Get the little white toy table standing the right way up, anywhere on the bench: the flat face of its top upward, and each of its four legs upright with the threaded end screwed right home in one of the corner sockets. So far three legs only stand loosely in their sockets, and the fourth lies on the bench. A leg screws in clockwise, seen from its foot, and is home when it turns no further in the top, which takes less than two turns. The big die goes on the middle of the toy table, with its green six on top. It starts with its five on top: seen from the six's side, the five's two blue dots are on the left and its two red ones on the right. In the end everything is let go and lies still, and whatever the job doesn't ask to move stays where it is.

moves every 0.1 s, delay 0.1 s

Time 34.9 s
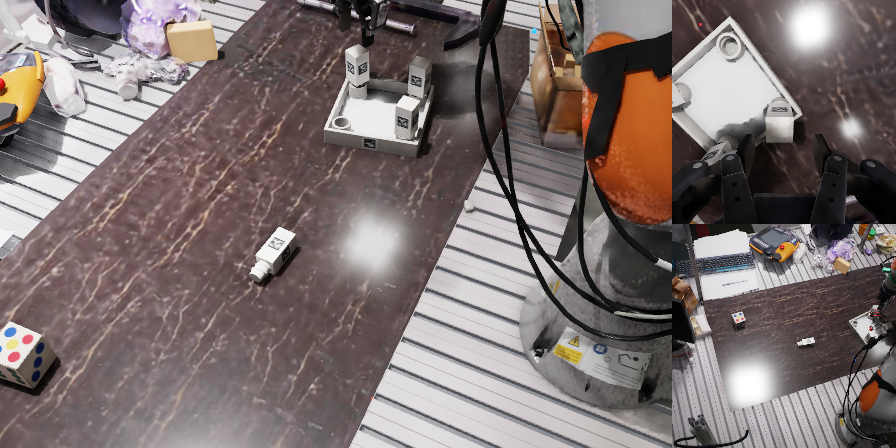C549 R505661490499600501561501421057e551525413

R501526496
R500520498499499500490
R501516498499500500490
R501508499500500500460
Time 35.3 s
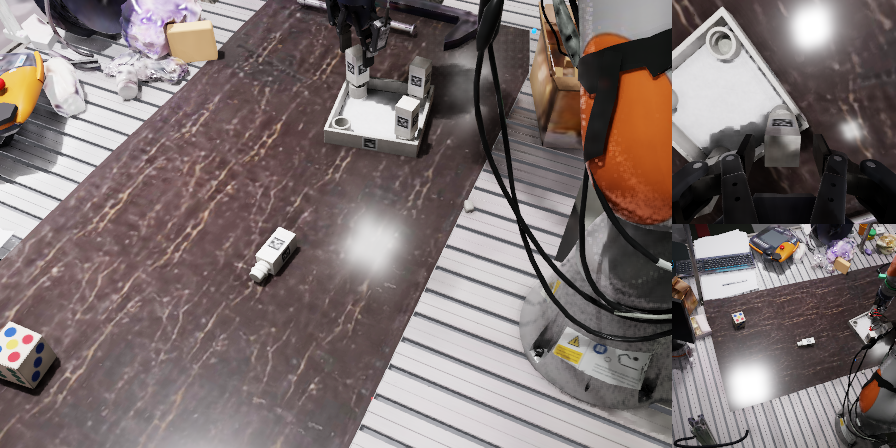C549 R505669489500600500562500422057e549528416

R501503499500500500460
R501501499500500500460
R501500500500501500466
R501500500500500500469
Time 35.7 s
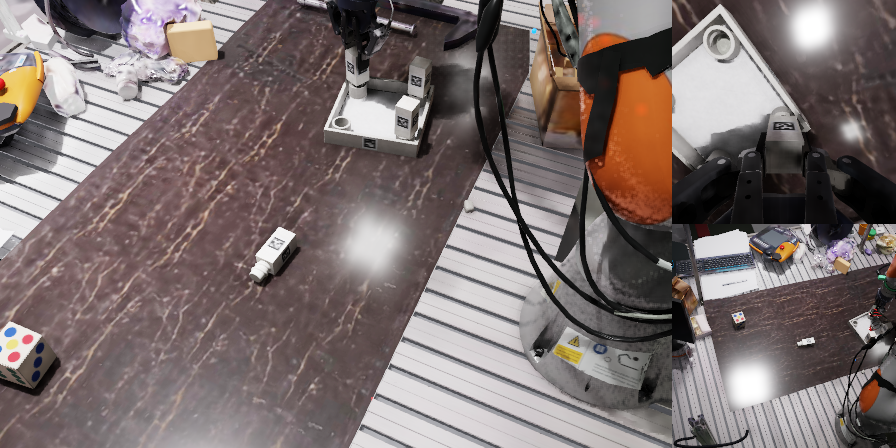C549 R505671489500600500562500421031e549528416

R501500500500500500469
R501500500500515500469
R500500500500529500490
R500500500500540500490
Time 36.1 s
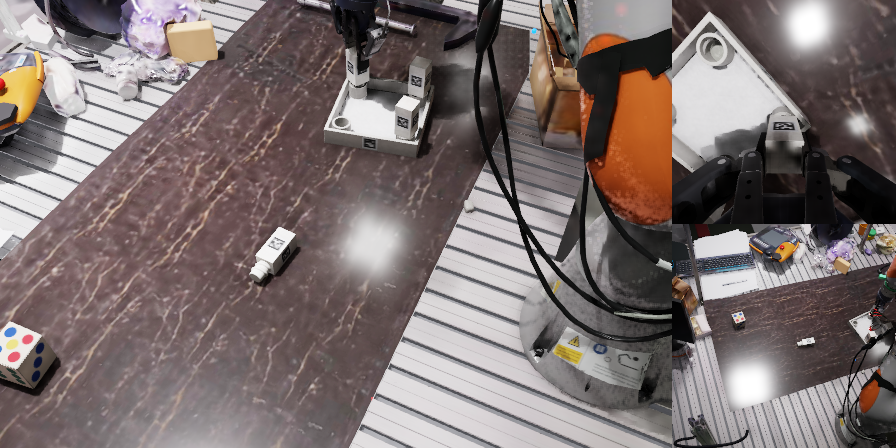C549 R505672489499600500549500413031e548528416

R500500500500549500490
R501500500500551499490
R501501500500551499490
R500501500500551499490
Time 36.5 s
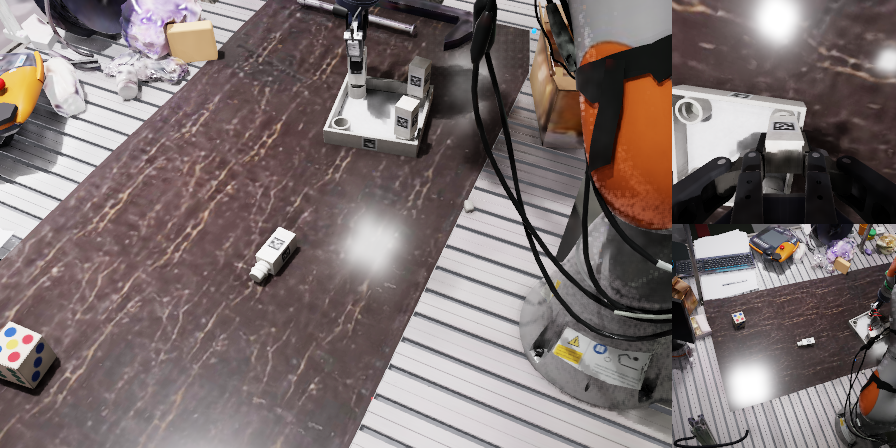C549 R505671489499600500487500401031e543528413

R501501500500551499490
R500501500500550499490
R501501501500550500490
R501501501500551500490
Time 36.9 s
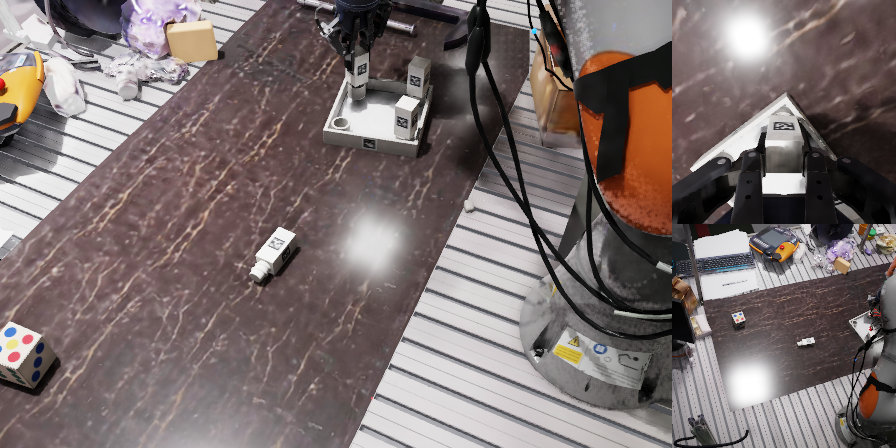C549 R505672488500600500420500440031e536530409

R502501500500551499490
R501502500500551499490
R501502500500551499490
R502502500500551499490
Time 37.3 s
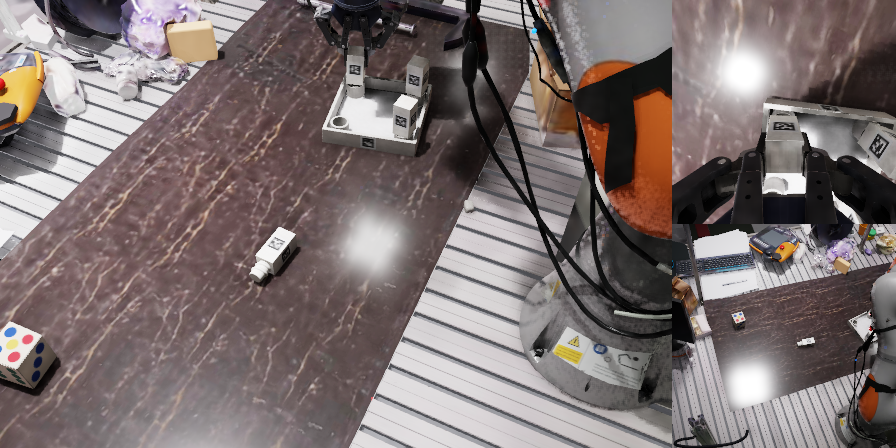C549 R505672489499600500403499524031e529532405

R501502499500551499490
R501502499500542499490
R501502500500533499490
R501501500500517500525
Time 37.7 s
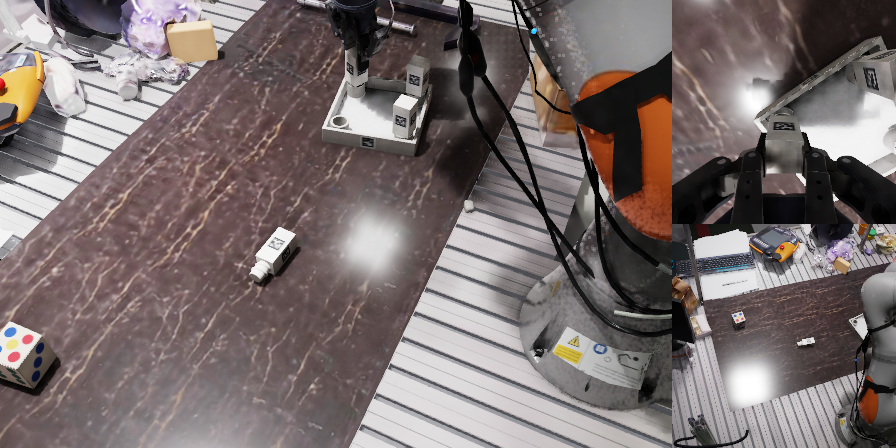C549 R505672489500600500441500581031e523535402

R501501500500504500525
R500500500500495500525
R500500500500489500520
R499500500500471500508
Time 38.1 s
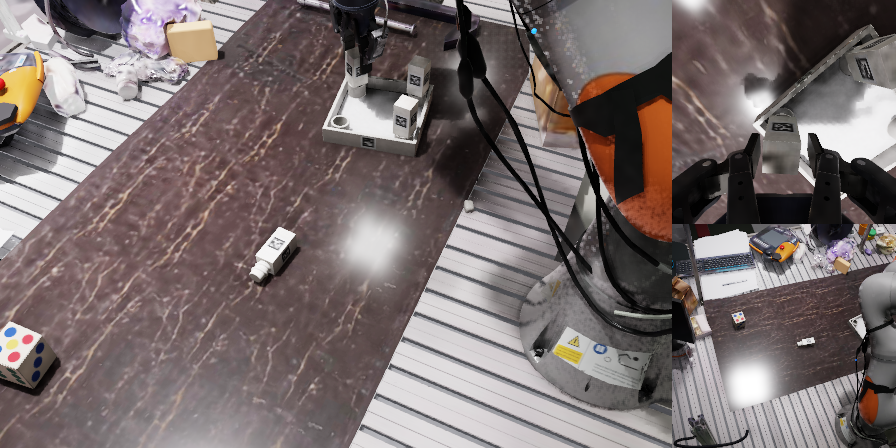C549 R505673488500600500444500583051e522535402

R500499501500455500500
R498499501500451501500
R497498501500451501500
R498498500500451501500
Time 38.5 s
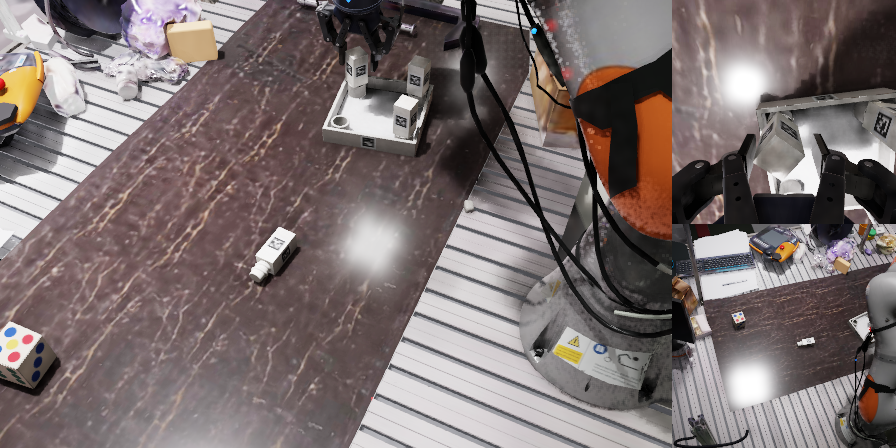C549 R506673488501600500405501531055e527533405

R498498500500451501500
R498499500500452500500
R498499500499452500500
R497499501499451501500e521495513
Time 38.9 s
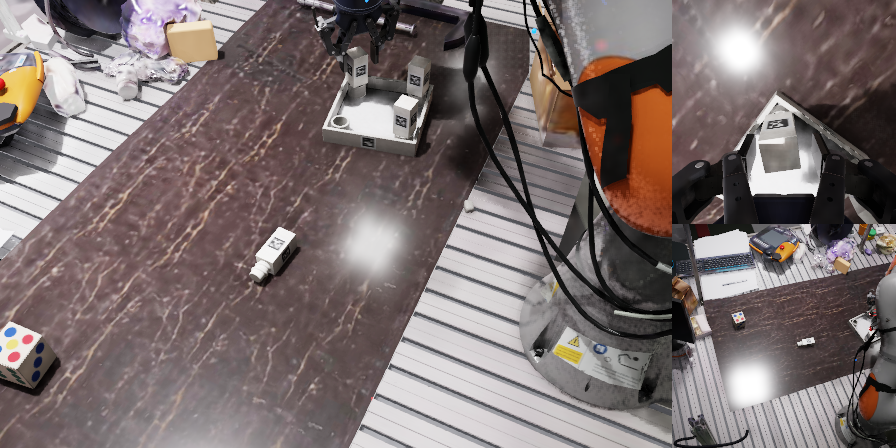C549 R506673488501600500410501457055e534531408

R498498502500451501500e522495512
R498498501500451501500
R498499500500451501500
R499499500500452501500
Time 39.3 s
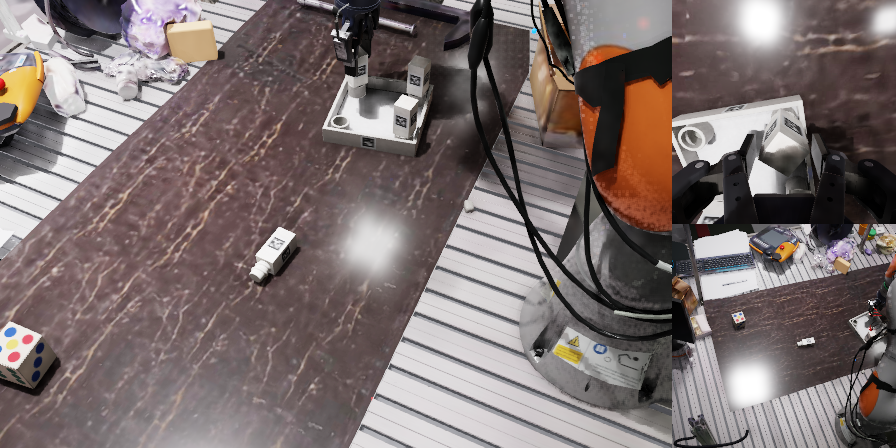C549 R506673489501600501465501406055e541529413

R499499500499452501500
R498499500499451501490
R499499501500451501490
R499500500500474501460
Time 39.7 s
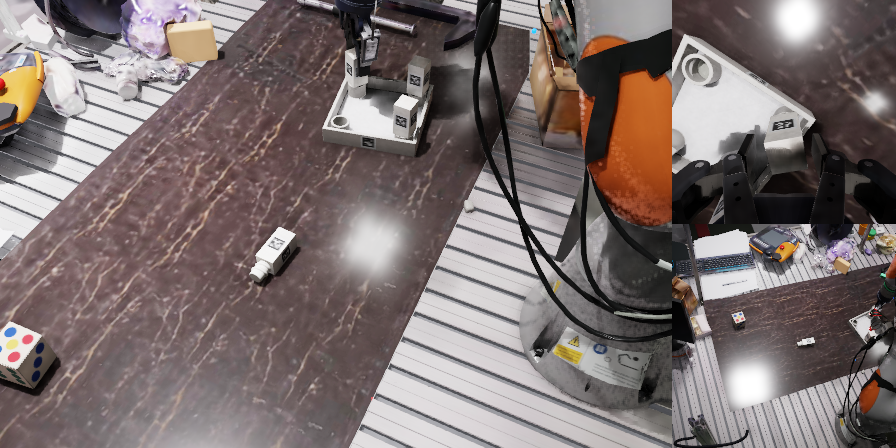C549 R506673489500600500530500405055e547529416

R499499500500495500460
R499499500500500500460
R499499500500500500468
R499499500500500500469
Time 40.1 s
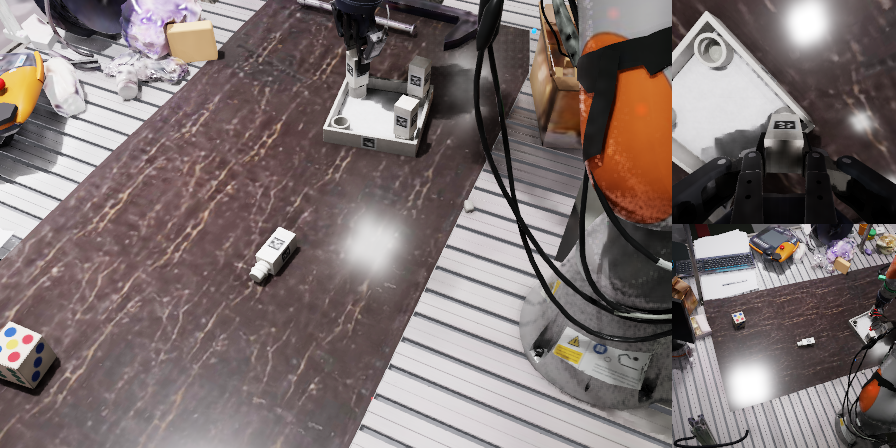C549 R506673489500600500551500414030e549529417

R499499500500500500469
R499499500500520500490
R499500500500540500490
R501501501500545500490
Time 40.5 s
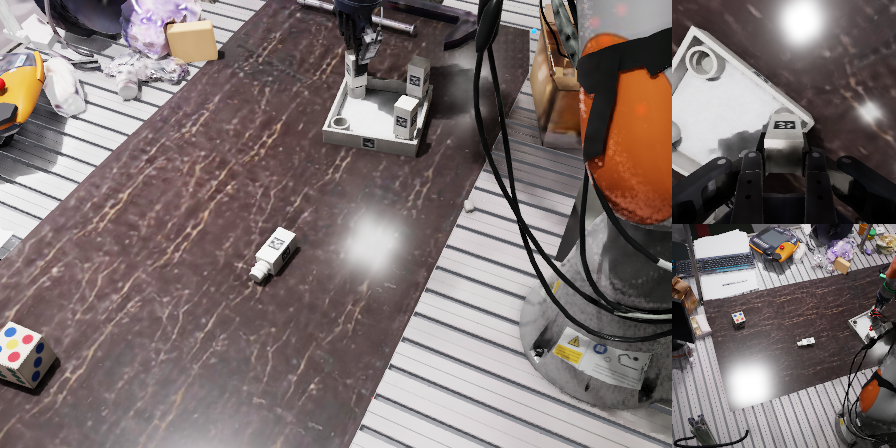C549 R505673488499600500539500408030e549529417

R501502502500545500490
R502503502500545499490
R502503501500545499490
R501503500500545499490
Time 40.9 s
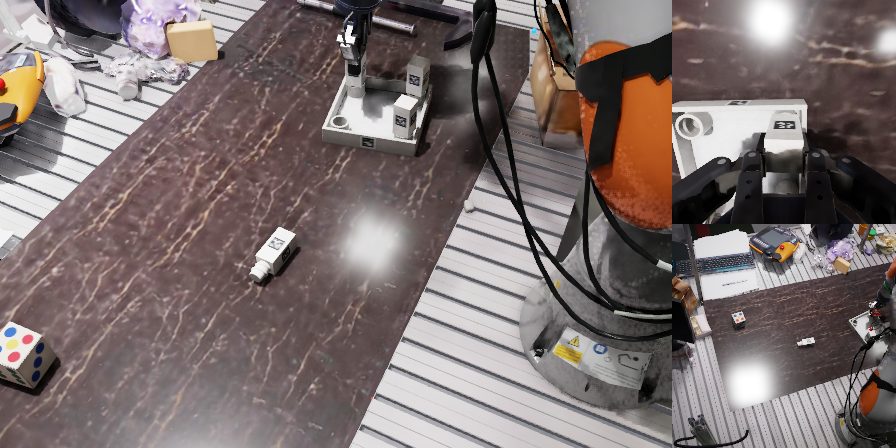C549 R505673489499600500462500407030e542529413

R502503500500546499490
R502504500500545499490
R503504499500545499490
R503503499500545499490
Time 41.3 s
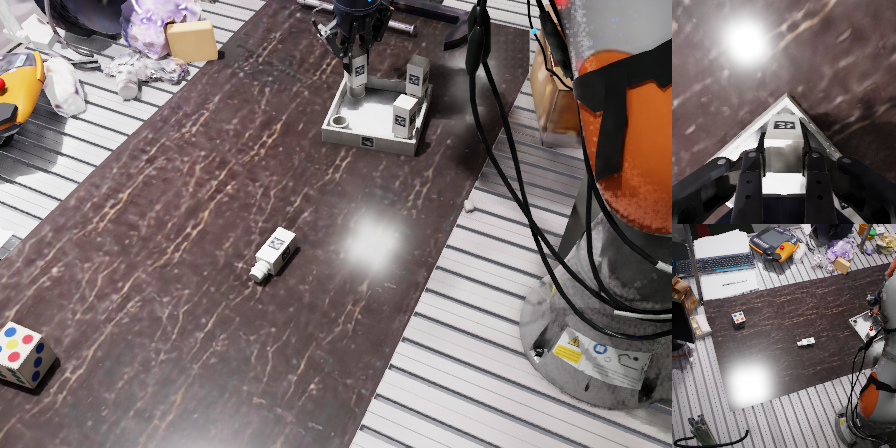C549 R505674489499600500411499454031e536530410

R503504499499545499490
R503505498499545499490
R504504499500545499490
R504506499500546499490e486507495
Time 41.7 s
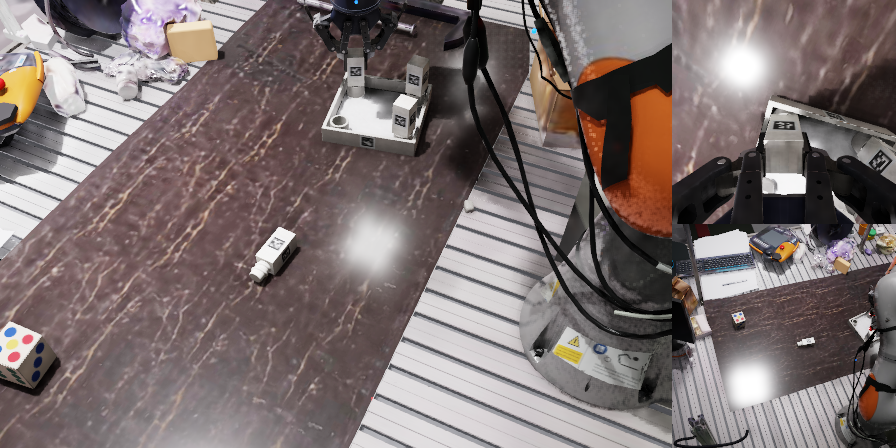C549 R504673489499600500400499509030e531532407

R505507499499528498490e488507496
R504506498499511499490
R506508499499516499490e492506500
R505507499499511498490
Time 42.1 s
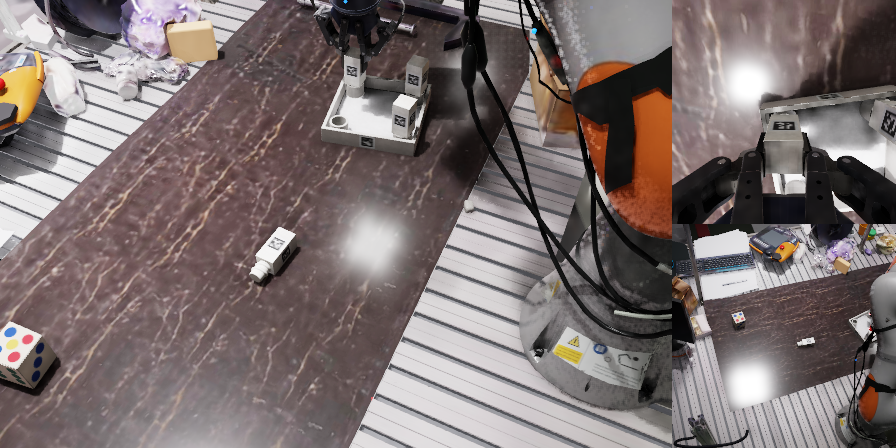C549 R504674489499600501410499543031e529533406

R505506498499509498490
R505505498499509499490
R505505498500509499490
R505505498500509499490
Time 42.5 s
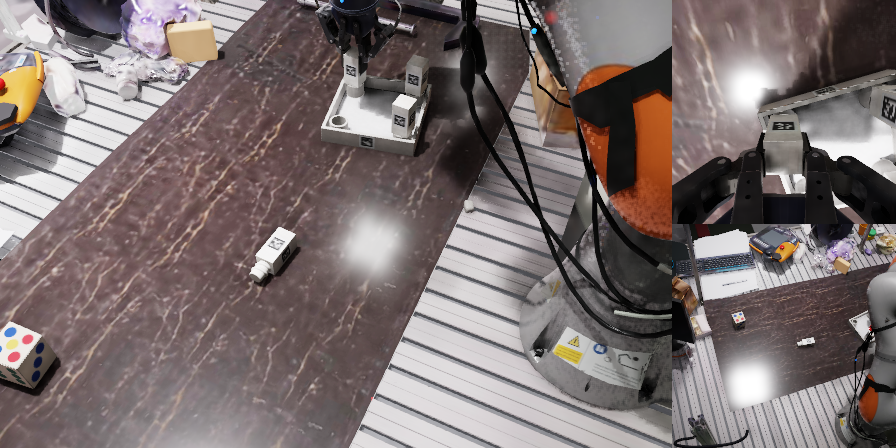C549 R504674489499600500417499556031e527534405

R504505497499509499490
R504505497499509499490
R504504498499509499490
R504506498499512499490
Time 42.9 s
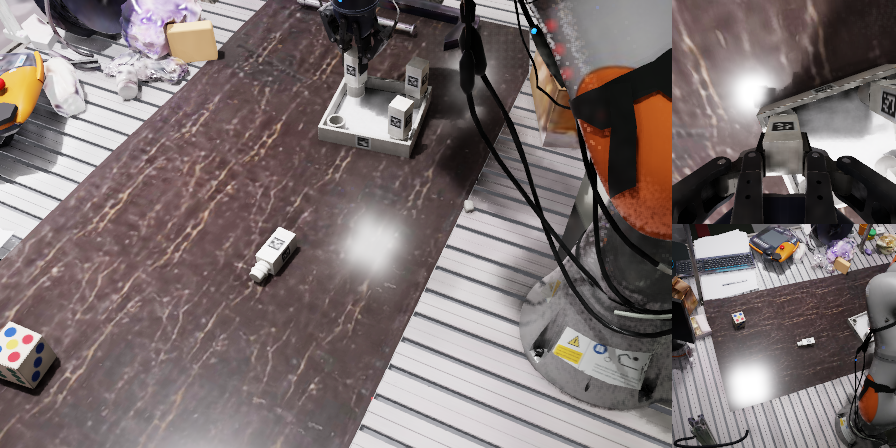C549 R504674489499600501422499563031e526534405

R504505499500509499490
R504506498500512499490e495504500
R503506498499510499490
R504508500499512499490e495505501
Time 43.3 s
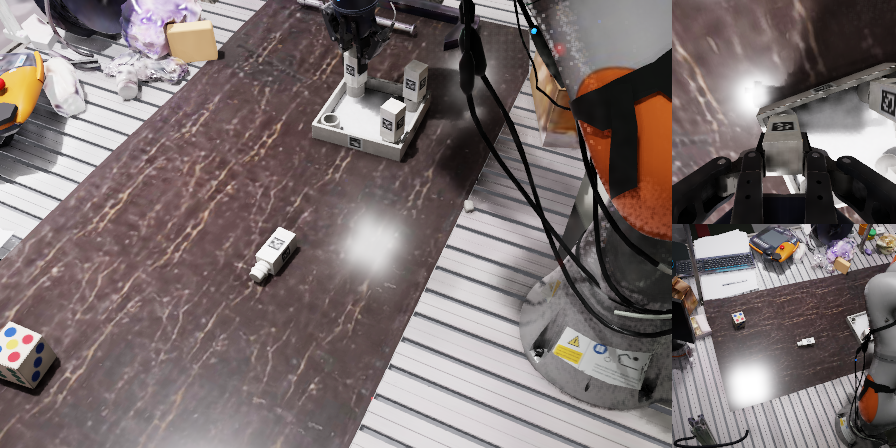C549 R504674489499600500431499573031e525534404

R504506499500503499490
R505508500500505499490e496504501
R505507499
R500500500500500500490
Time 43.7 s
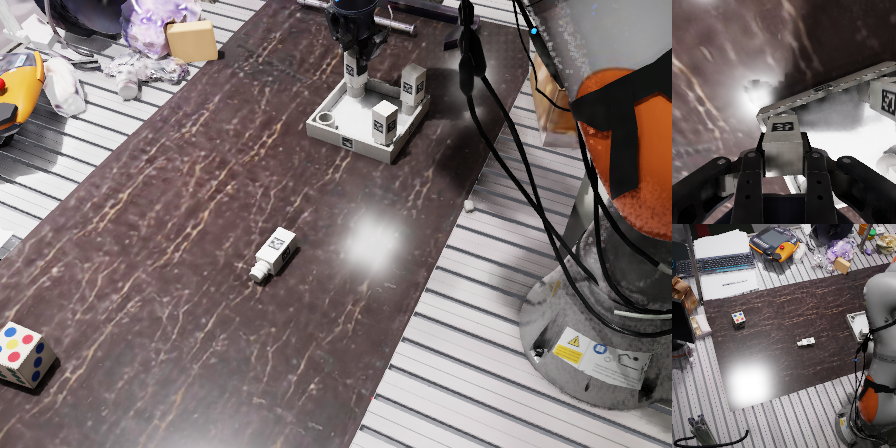C549 R504674489499600500436499577031e524535404

hold
R500499500
R501499500
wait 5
R500499500500500500525
R500499499500500500525
R500490499499500500529
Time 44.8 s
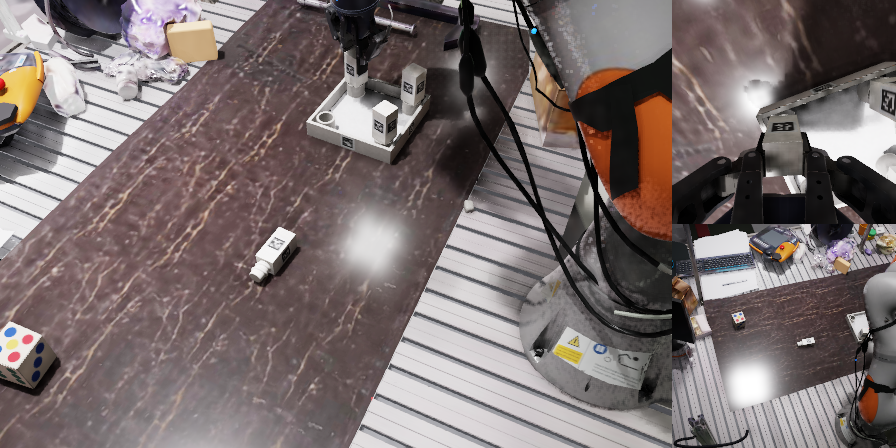C549 R504674489499600500436499577033e525534404

R500482499499500500524
R495468490497498503512
R492460477494497507500
R485469459491496512500
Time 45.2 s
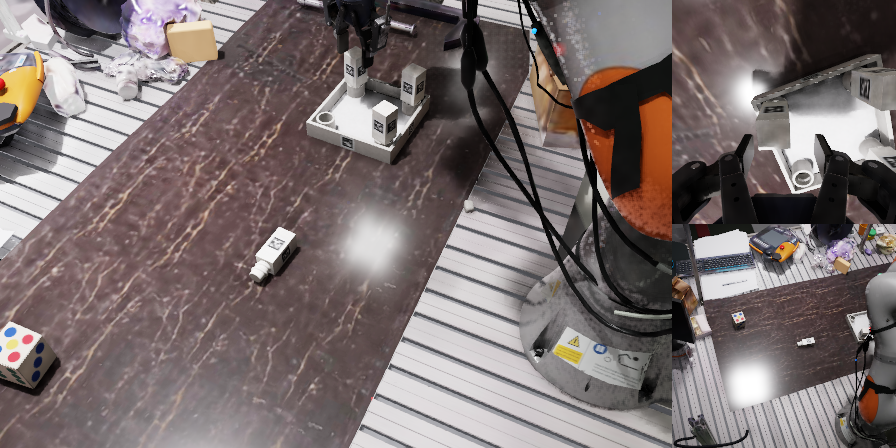C549 R504666484497600496434502576059e528531402

R482483444488495514500
R482496434486494514500
R482502434487494513500
R483508433486494513500
